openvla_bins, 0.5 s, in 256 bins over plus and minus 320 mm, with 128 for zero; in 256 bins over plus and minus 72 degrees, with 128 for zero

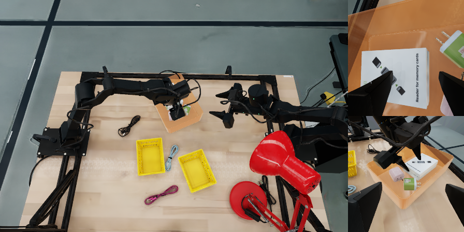R 175 -50 988, -85 -12 51, 35 -84 40, 79. L 3 -73 1103, 23 1 97, 40 91 -10, 57. Camera 1023, 0 -43 -90

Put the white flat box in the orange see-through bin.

128 128 128 128 128 128 254 121 119 102 116 135 126 218
